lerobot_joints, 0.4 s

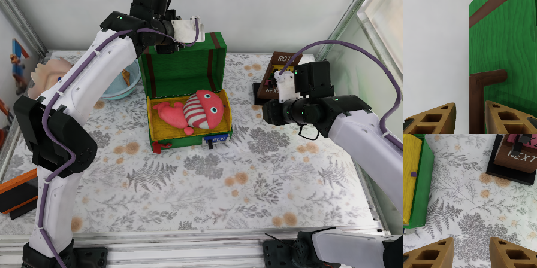R joints 8 80 61 -36 -2 -3, 361 -248 166, 56 11 -82, 20 -98 0, 29. L joints -27 133 136 -38 2 69, 570 15 253, 71 -41 -57, -66 -9 -75, 24. Camera -5 1 702, 48 -7 -88, -4 -100 6
{"right_j1.pos": 8.3, "right_j2.pos": 79.9, "right_j3.pos": 61.4, "right_j4.pos": -35.8, "right_j5.pos": -1.6, "right_j6.pos": -3.5, "right_grip.pos": 31, "left_j1.pos": -26.9, "left_j2.pos": 132.6, "left_j3.pos": 136.4, "left_j4.pos": -38.2, "left_j5.pos": 2.4, "left_j6.pos": 68.8, "left_grip.pos": 26}

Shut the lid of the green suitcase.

{"right_j1.pos": 8.3, "right_j2.pos": 79.9, "right_j3.pos": 61.4, "right_j4.pos": -35.8, "right_j5.pos": -1.6, "right_j6.pos": -3.5, "right_grip.pos": 32, "left_j1.pos": -27.0, "left_j2.pos": 132.6, "left_j3.pos": 136.0, "left_j4.pos": -38.5, "left_j5.pos": 2.2, "left_j6.pos": 68.9, "left_grip.pos": 21}
